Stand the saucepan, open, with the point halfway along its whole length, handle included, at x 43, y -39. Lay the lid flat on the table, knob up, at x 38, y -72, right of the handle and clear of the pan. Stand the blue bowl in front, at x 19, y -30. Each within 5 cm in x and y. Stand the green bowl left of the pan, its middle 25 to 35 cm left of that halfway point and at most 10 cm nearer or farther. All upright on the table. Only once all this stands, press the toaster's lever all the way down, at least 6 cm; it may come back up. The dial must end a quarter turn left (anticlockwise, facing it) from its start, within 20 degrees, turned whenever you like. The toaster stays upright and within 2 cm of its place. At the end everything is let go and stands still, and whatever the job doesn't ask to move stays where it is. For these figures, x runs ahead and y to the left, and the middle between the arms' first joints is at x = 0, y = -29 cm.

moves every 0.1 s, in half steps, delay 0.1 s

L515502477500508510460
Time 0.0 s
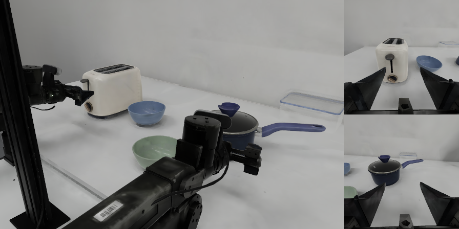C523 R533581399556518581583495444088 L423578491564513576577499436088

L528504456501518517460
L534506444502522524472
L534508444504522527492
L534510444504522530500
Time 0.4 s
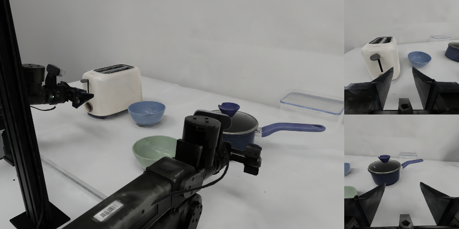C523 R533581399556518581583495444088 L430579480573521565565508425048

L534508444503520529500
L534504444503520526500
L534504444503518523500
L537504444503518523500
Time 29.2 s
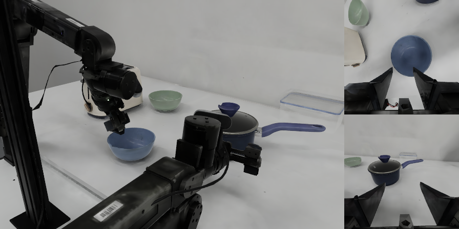C523 R533581399556518581583495444088 L459584434515585550540541418052

L462492560516498492500
L463492562518498490500
L463494562518500490500
L462496560519500492500
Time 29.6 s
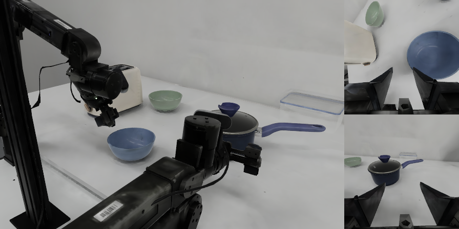C523 R533581399556518581583495444088 L451584446518578561543549424052

L462500560518500493500
L462502560518500493500
L462504560516500492500
L460504559516498492500
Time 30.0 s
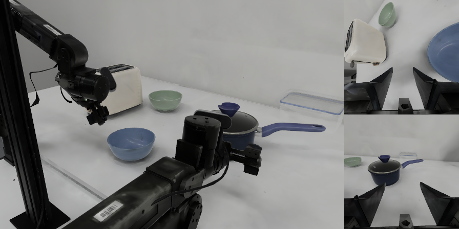C523 R533581399556518581583495444088 L441585459520568571545558432052

L460504559515498493500
L462506557516500494500
L462506557516500494500
L462506557516500494500
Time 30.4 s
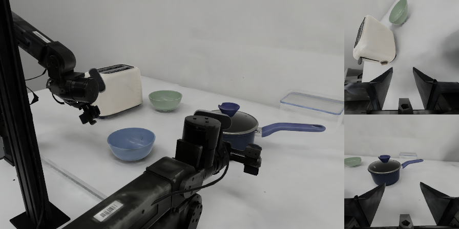C523 R533581399556518581583495444088 L432587471520559578548564439052

L462506557518500493500
L463506556518502493500
L468504552518502493500
L476500543513502494500
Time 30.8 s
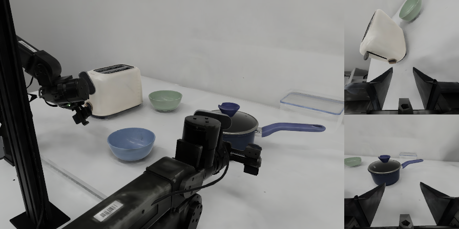C523 R533581399556518581583495444088 L423589481521549584551568447052

L482498535512502495500
L494498521507502496500
L496498517505502496500
L494498518503502495500
